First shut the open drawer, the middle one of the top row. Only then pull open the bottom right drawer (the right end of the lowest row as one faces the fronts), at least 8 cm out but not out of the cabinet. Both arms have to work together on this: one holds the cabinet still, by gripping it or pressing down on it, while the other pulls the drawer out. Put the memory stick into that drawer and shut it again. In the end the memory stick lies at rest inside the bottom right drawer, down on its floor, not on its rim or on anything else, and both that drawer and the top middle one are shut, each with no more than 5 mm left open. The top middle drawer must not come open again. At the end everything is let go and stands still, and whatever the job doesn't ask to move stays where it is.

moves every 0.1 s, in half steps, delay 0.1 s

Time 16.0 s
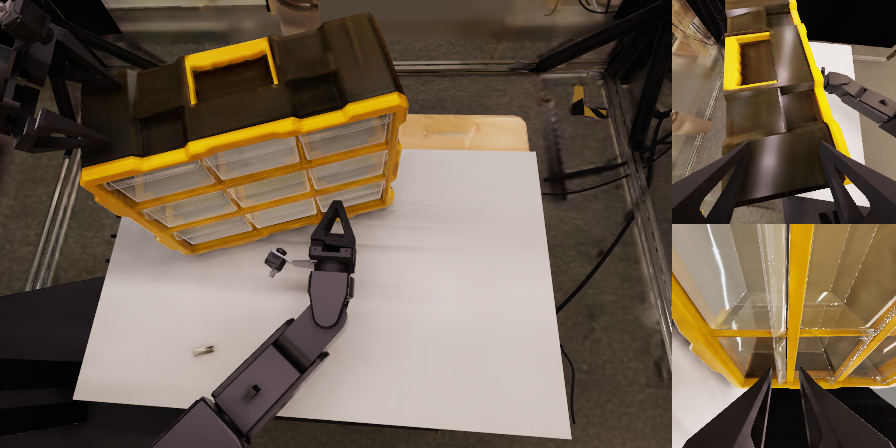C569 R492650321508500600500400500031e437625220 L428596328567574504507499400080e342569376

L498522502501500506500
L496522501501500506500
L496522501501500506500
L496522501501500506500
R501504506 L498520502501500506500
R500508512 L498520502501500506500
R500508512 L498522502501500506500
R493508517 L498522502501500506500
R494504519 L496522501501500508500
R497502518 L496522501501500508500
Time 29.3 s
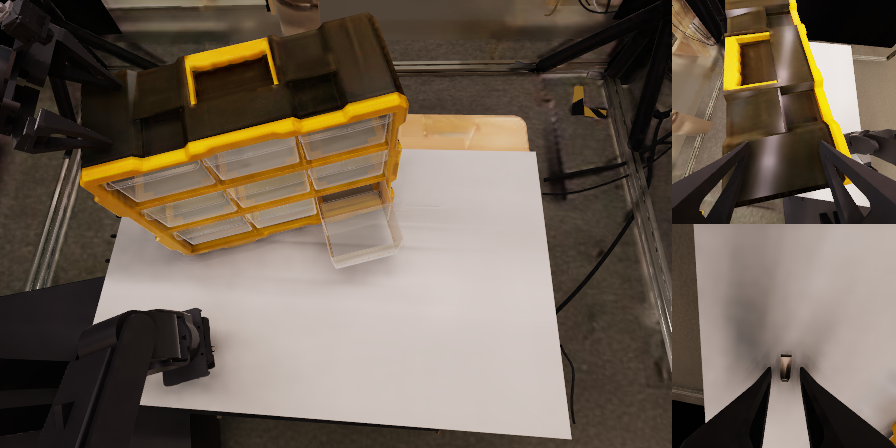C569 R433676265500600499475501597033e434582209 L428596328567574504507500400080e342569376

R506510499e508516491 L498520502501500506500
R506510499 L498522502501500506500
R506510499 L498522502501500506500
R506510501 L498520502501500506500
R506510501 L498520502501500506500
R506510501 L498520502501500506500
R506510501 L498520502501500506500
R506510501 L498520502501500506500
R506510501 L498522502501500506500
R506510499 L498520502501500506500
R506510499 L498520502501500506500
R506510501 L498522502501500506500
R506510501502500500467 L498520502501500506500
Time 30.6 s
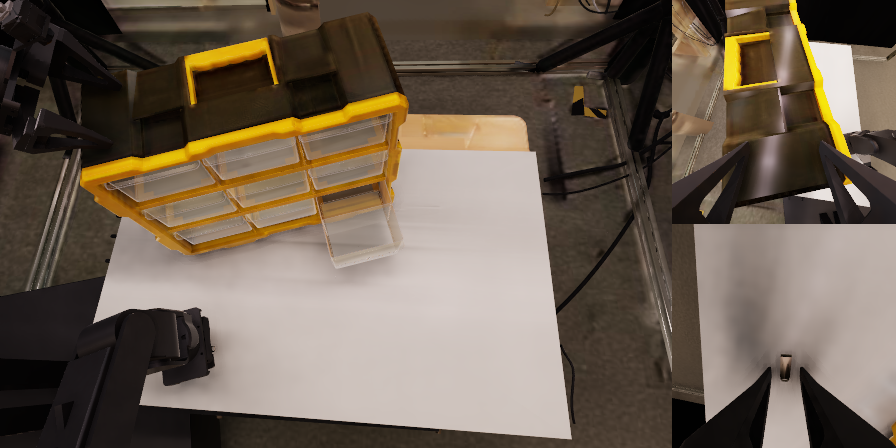C569 R433676265501600498474502597033e434582209 L428596328567574504507500400080e342569376

R506510501502500500467 L498520502501500506500
R507510493500504502482 L498522502501500506500
R504512491 L498520502501500506500
R502516488 L498520502501500506500
R502516488 L498522502501500506500
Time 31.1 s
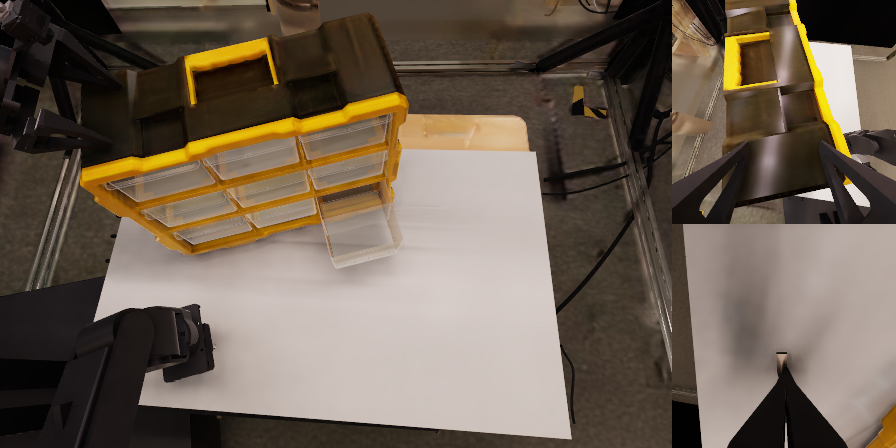C569 R433675267501600501473499596000e434582209 L428596328567574504507500400080e342569376

R502514488 L498520502501500506500
R502514488 L498520502501500506500
R502516488 L498520502501500506500
R502502488 L498522502501500506500
R502490488 L498520502501500506500
R506466489 L498522502501500508500
R510442492 L498520502501500506500
R514422499501500494500 L498520502501500506500
R514416503503500493500 L498520502501500506500
R509442504505500495500 L498520502501500506500
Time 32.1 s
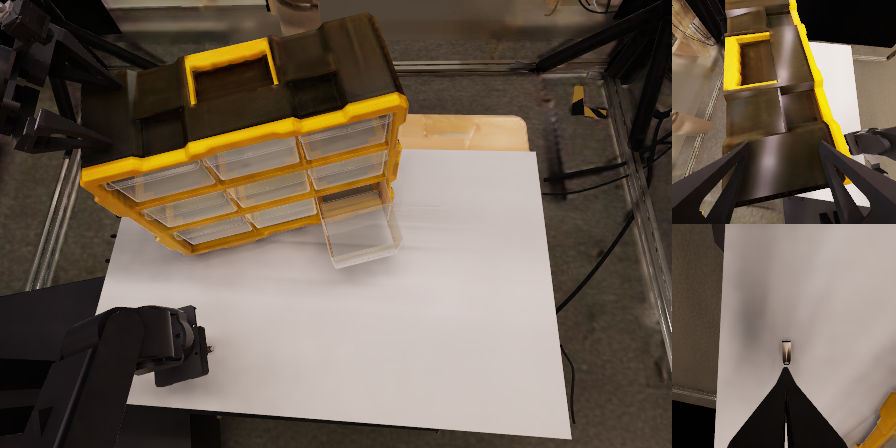C569 R434666265499600498475502597000e432576208 L428596328567574504507500400080e342569376

R506470503 L498520502501500506500
R502484500e490482498 L498522502501500506500
R502484502e490482498 L498522502501500506500
R506482499 L498520502501500506500
R506482503 L498522502501500508500
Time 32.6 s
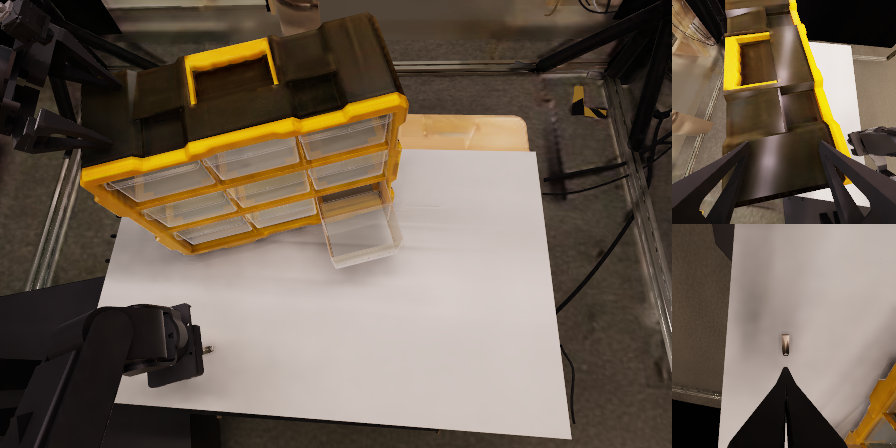C569 R433664265498600499475500597000e430573207 L428596328567574504507500400080e342569376

R504486503 L498520502501500506500
R502492500 L498520502501500506500
R500496500 L498522502501500506500
L498520502501500506500
L498520502501500508500
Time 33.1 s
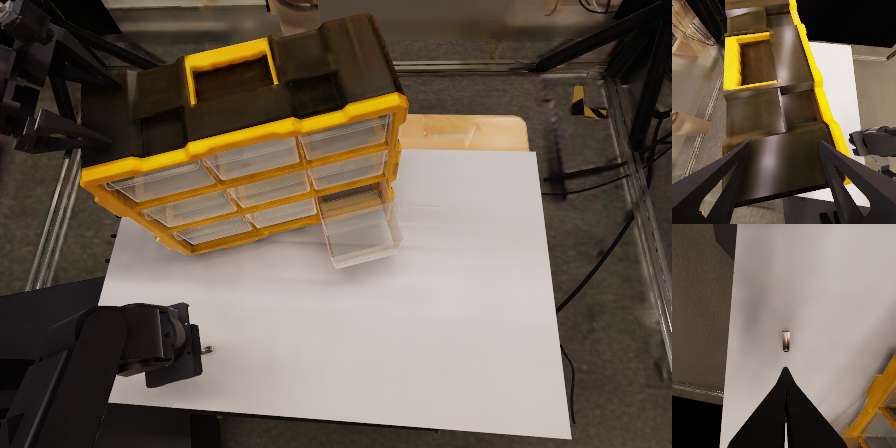C569 R434662265500600499475501597000e430572207 L428596328567574504507500400080e342569376

L498520502501500506500
L498520502501500506500
L498520502501500506500
L498520502501500506500
R500516502500500500534 L498520502501500506500
R497532504500500500534 L498520502501500506500
R494548501498500502525 L498520502501500506500
R488556500497500506506 L498520502501500506500
R490544498497500506500 L498522502501500506500
R492536501 L498520502501500506500
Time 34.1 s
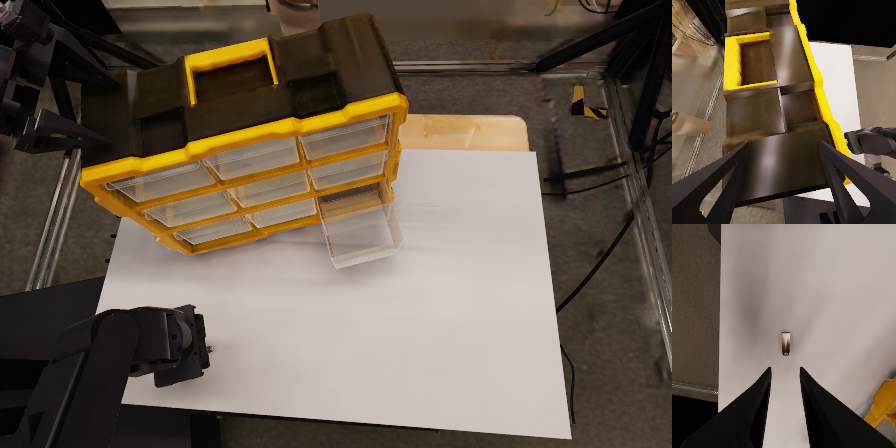C569 R435667266502600501475500597032e431575207 L428596328567574504507500400080e342569376

R496534501 L498520502501500508500
R492538501 L498522502501500506500
R492530501 L498520502501500506500
R491526502 L498520502501500506500
R493526503 L498520502501500506500
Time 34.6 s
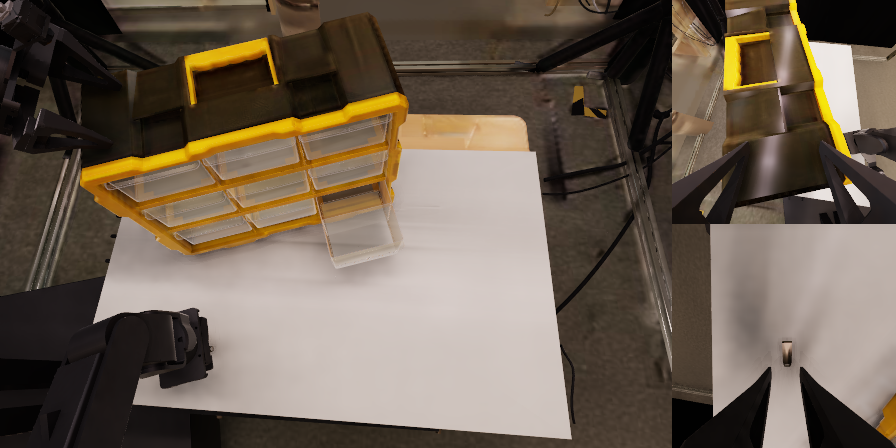C569 R434672265502600500475500597032e433579207 L428596328567574504507500400080e342569376

R493530503 L498520502501500506500
R491530502 L498520502501500506500
R495528503 L498520502501500506500
R495524503 L498520502501500506500
R497520504e507522505 L498520502501500506500
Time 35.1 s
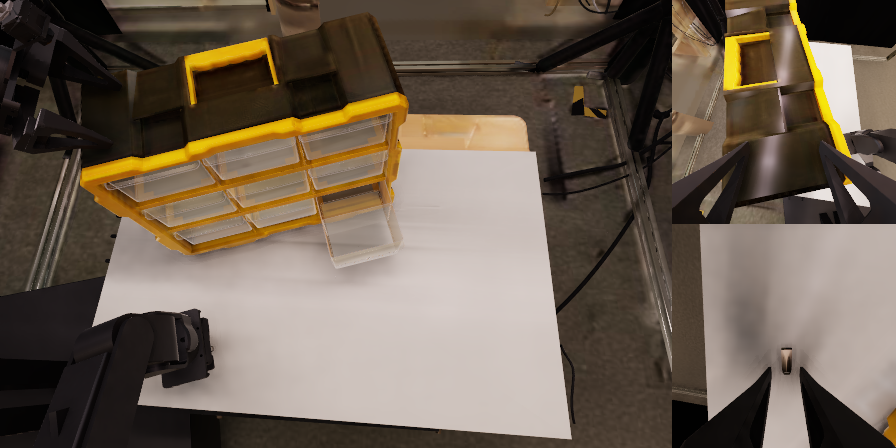C569 R434674265501600500475500597032e434581208 L428596328567574504507500400080e342569376

R497516504 L498522502501500506500
R495514507 L498520502501500506500
R499510506 L498520502501500506500
R499510504 L498522502501500508500
R499510504 L498520502501500506500
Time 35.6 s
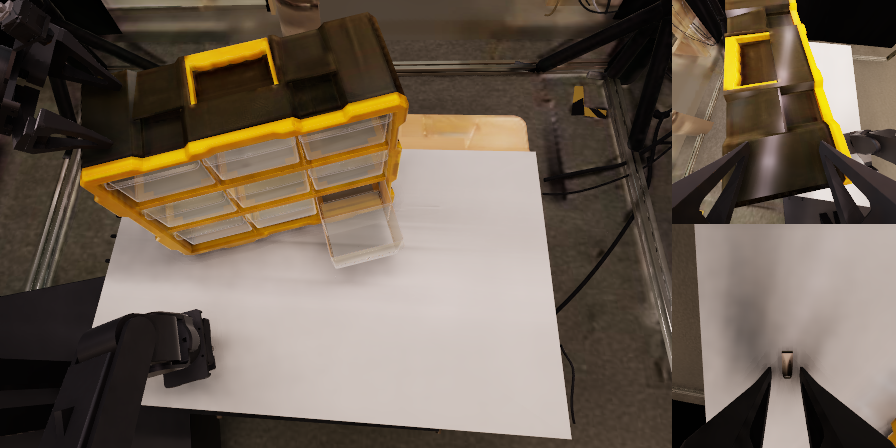C569 R434676265501600500475500597032e434582208 L428596328567574504507500400080e342569376

R497508504 L498520502501500506500
R497508504 L498520502501500506500
R497508504 L498520502501500506500
R497506504 L498520502501500506500
R497508504 L498522502501500506500
R497506504 L498520502501500506500
R497506504 L498520502501500506500
R497506504 L498520502501500506500
R497506504 L498520502501500506500
R497506504 L498520502501500506500
R497506504500498500475 L498522502501500506500
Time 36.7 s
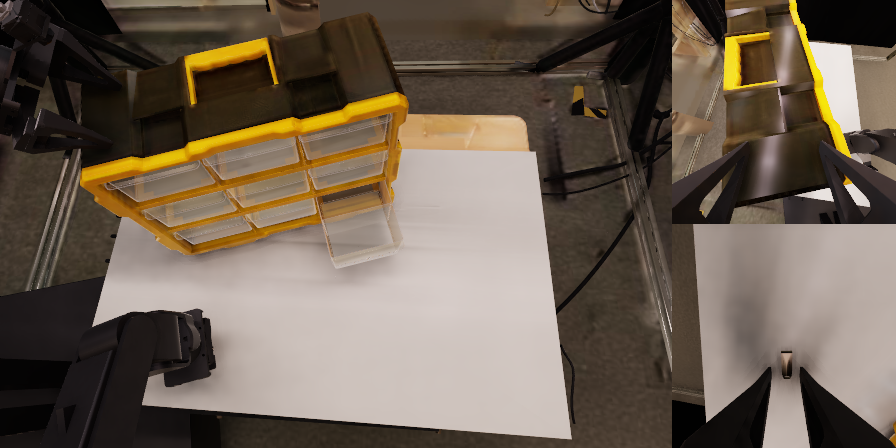C569 R434676265500600499475501597032e434583208 L428596328567574504507500400080e342569376

R497506504500498500475 L498520502501500506500
R499504496500500502487 L498522502501500508500
R501500494 L498520502501500506500
R501500492 L498520502501500506500
R501500492 L498520502501500506500
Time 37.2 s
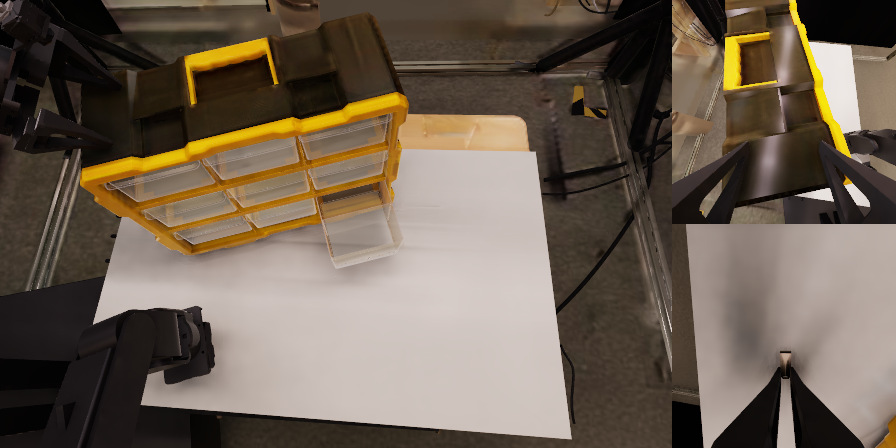C569 R433676266500600500474500597010e434583209 L428596328567574504507500400080e342569376

R501500492 L498522502501500506500
R501502492 L498520502501500506500
R501502494 L498520502501500506500
R501500494 L498520502501500506500
R501500494 L498522502501500508500
R503500494 L498520502501500506500
R503500496 L498520502501500506500
R503500496 L498522502501500508500
R503500496 L498520502501500506500
L498520502501500506500
R503500496 L498520502501500506500
R503500496 L498522502501500506500
R503500496 L498520502501500506500
R503488496 L498522502501500508500
R503476496 L498520502501500506500
R502454498 L498520502501500506500
R505432505 L498520502501500506500
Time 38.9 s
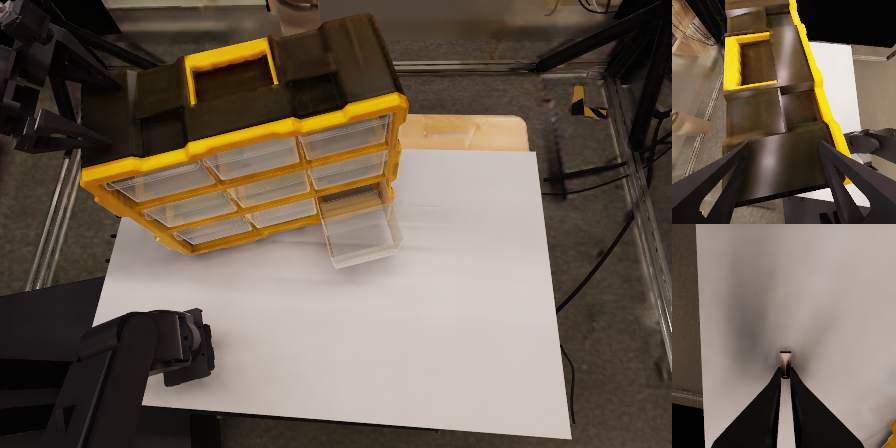C569 R433675265499600499475501597010e434581208 L428596328567574504507500400080e342569376

R503418507 L498520502501500506500
R498418510 L498522502501500508500
R496446509 L498520502501500506500
R496474509e487474504 L498520502501500506500
R493490505e493486505 L498520502501500506500
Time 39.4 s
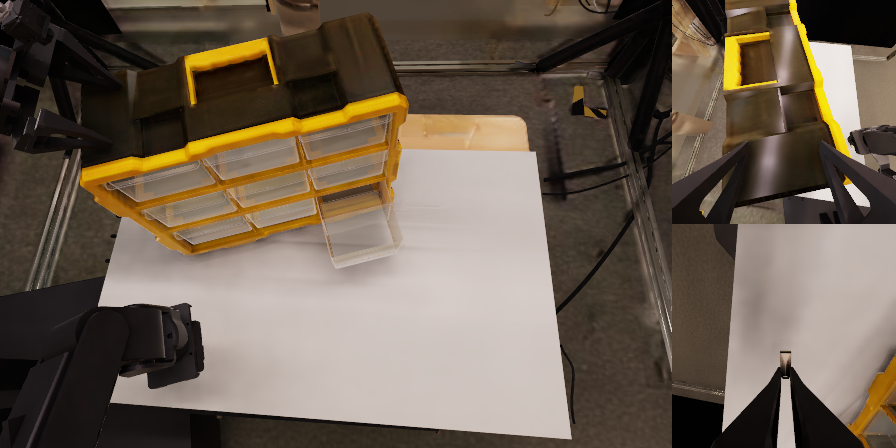C569 R435662265500600499475500597010e430572206 L428596328567574504507500400080e342569376

R497488504 L498522502501500508500
R497486507 L498520502501500506500
R495486507 L498520502501500506500
R495490505 L498522502501500506500
R495494505 L498520502501500506500
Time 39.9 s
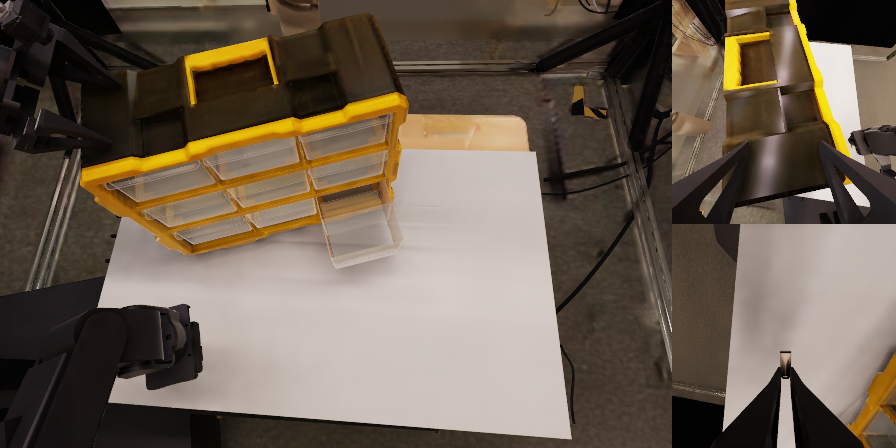C569 R434661265500600499475501597010e429570206 L428596328567574504507500400080e342569376

R497496504 L498522502501500508500
R497496504 L498520502501500506500
L498520502501500506500
L498520502501500506500
L498520502501500506500
